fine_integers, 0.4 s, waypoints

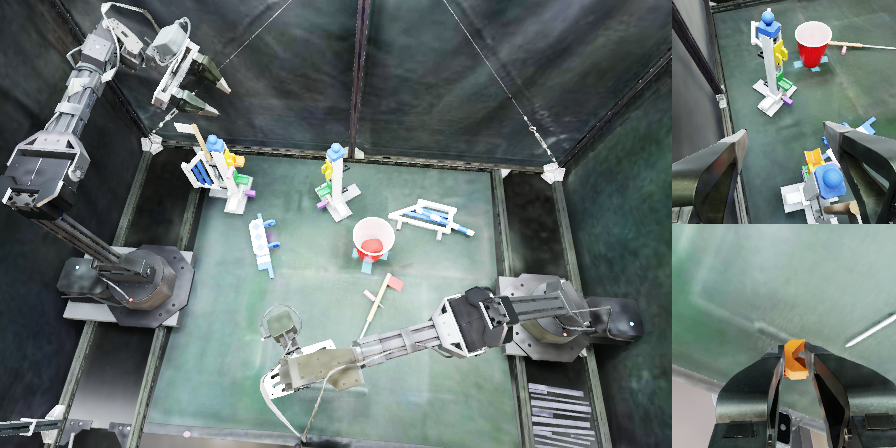R -169 72 86, 9 2 -100, 54 -84 3, 15. L 327 291 340, -17 -83 -53, -98 20 0, 60. Camera -229 14 984, 42 2 -91, 8 -100 1
-16872,7159,8560,30062,8906,1412,1452,32738,29069,33997,14113,-17371,7878,5959

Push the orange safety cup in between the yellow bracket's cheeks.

-2094,11240,7432,26788,11585,7547,0,32748,29089,33995,14111,-17373,7872,6072
